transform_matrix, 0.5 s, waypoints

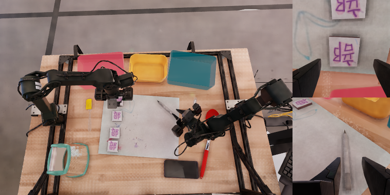R 9 -149 60, 62 61 -50, 70 -71 1, 23. L 94 148 67, 0 -1 -100, 3 100 -1, 64. Camera -220 -9 972, 33 1 -94, -3 -100 -2
right matrix: 0.352 0.703 0.618 0.009 0.358 -0.711 0.605 -0.149 0.865 0.008 -0.502 0.060; gripper: 0.023
left matrix: -1.000 0.028 -0.003 0.094 0.028 1.000 -0.010 0.148 0.002 -0.010 -1.000 0.067; gripper: 0.064

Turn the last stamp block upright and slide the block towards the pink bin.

right matrix: 0.354 0.703 0.617 0.008 0.358 -0.712 0.604 -0.156 0.864 0.007 -0.503 0.098
left matrix: -0.999 0.033 -0.003 0.093 0.033 0.999 -0.001 0.150 0.003 -0.001 -1.000 0.106
